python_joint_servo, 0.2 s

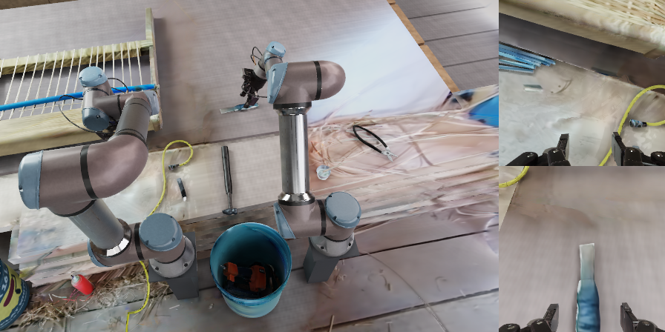R joints 88 -43 82 -126 -63 84, 714 -59 72, -2 44 -90, 100 7 1, 68. L joints 93 -92 120 -118 -90 163, 422 435 250, 0 0 -100, 36 -93 0, 49. Camera -491 78 1363, 55 -7 -83, -13 -99 0
right.servo_j([1.532, -0.759, 1.432, -2.205, -1.107, 1.461])
right.gripper.move(0.068)
left.servo_j([1.625, -1.613, 2.090, -2.054, -1.574, 2.839])
left.gripper.move(0.049)

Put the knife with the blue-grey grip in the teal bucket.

right.servo_j([1.520, -0.729, 1.441, -2.234, -1.071, 1.455])
left.gripper.move(0.050)
